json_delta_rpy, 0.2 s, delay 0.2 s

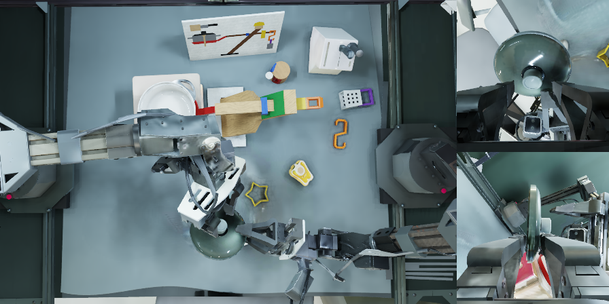R -128 -28 168, 15 98 9, 47 -15 87, 16. L -102 10 202, -67 -4 -74, 64 -53 -55, 47. Camera 0 2 848, 5 -1 -100, -1 -100 1

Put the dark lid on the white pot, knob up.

{"right": {"grip": 0.00}, "left": {"position": {"x": -3.4, "y": -0.4, "z": -4.2}, "rotation": {"roll": -0.2, "pitch": -0.6, "yaw": -0.1}, "grip": 0.79}}
